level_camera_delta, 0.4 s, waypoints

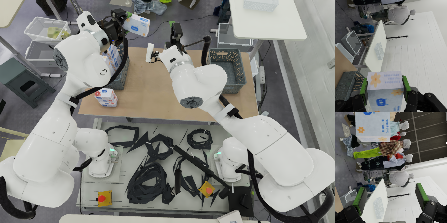R 8 515 588, -20 8 98, 17 -98 12, 82. L -163 516 648, 48 27 84, 24 -96 17, 55. Camera 1069, 0 91 42, 100 0 0

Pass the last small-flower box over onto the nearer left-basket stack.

R553507471499500500501 L425569534472536535461
